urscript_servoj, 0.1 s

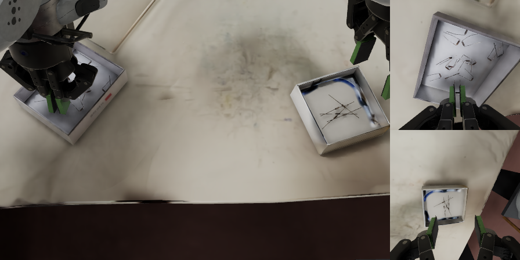R joints 21 -16 -7 -160 -2 130 84, 293 -224 119, -24 -6 -97, -89 -38 24, 61. L joints -15 0 -1 -162 0 150 -2, 301 208 34, -19 6 -98, -24 -97 -1, 9. Camera -14 2 689, 38 1 -93, -1 -100 -2
servoj([0.3670, -0.2847, -0.1229, -2.7973, -0.0321, 2.2676, 1.4600]) # right
rq_move(79) # right
servoj([-0.2693, -0.0049, -0.0237, -2.8208, -0.0032, 2.6129, -0.0420]) # left
rq_move(229) # left

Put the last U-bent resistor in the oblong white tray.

servoj([-0.2650, -0.0045, -0.0194, -2.8157, -0.0025, 2.6093, -0.0412]) # left
rq_move(255) # left
